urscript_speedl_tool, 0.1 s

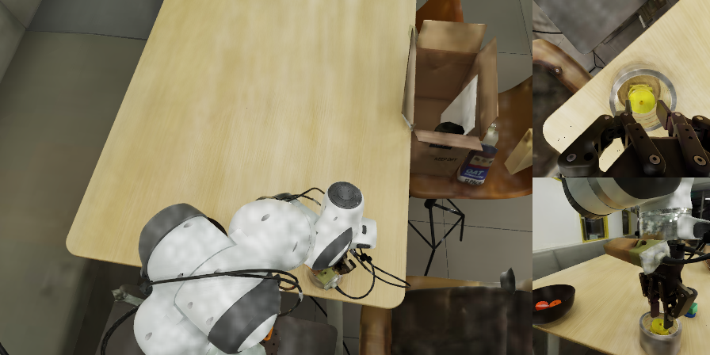R 158 1236 503, 0 100 -1, -62 1 79, 39. Camera 1297, 0 85 52, 100 0 0

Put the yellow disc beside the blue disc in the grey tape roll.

speedl(in_tool([-0.003, 0.003, -0.247, 0.00, 0.00, 0.00]), a=5)
rq_move(142)
